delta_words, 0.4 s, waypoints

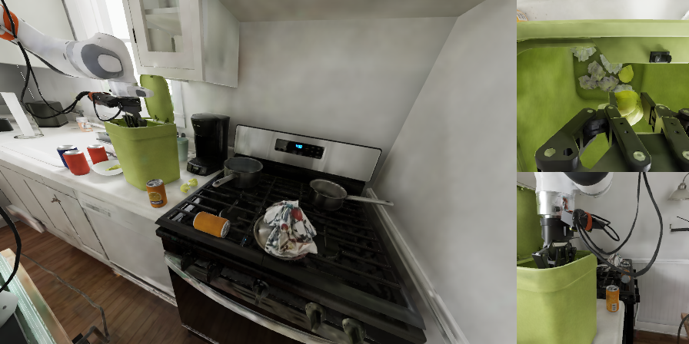R -512 220 684, 0 100 8, -88 -4 48, 35. Camera 438, 5 44 90, 99 -10 0

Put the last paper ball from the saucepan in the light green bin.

R right 1 down 38 tipnear 1 cw 1 tipright 2 open 18
